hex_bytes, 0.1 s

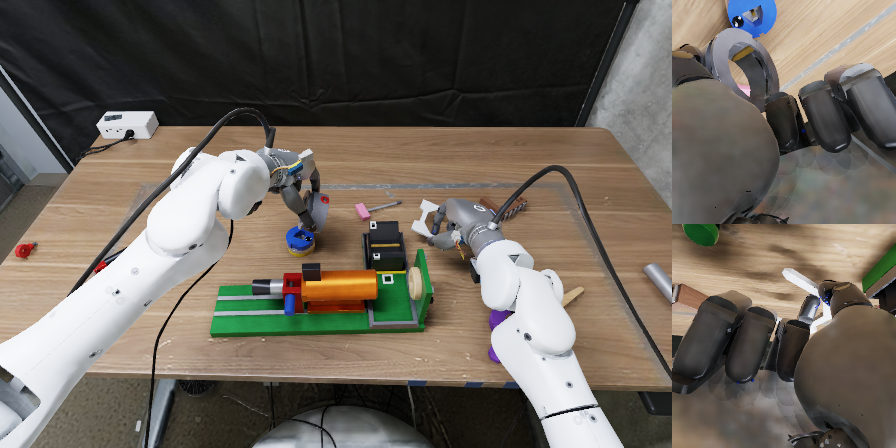R 185 599 505, -25 93 27, -48 12 -87, 4, tips -49 -158 222, -49 -168 221, -27 -140 130, -8 -146 122, 9 -152 116. L -64 519 497, 0 100 -1, -3 1 100, 72, tips -69 131 219, -73 220 218, -28 152 127, -8 158 118, 9 162 111. Camera 642, -1 74 67, 100 2 0

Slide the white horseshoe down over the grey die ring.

800800800800800800FFF8008008008008008008008008008008008008008008006E07CC82A7F9736813533800800800800800800800800800800800800800800800
